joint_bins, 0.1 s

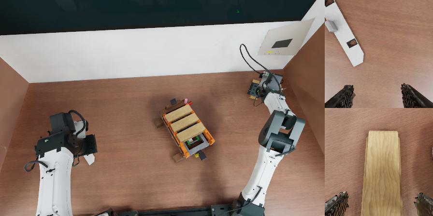R joints -26 148 118 -16 -3 -1, 591 -534 42, 63 -28 -72, -40 -92 0, 64. L joints 17 80 67 -62 1 6, 277 330 182, 26 5 -96, 18 -98 0, 48. Camera 57 43 865, 48 -3 -88, -7 -100 -1

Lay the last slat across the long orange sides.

128 130 130 128 128 128 179 128 128 128 128 128 128 131
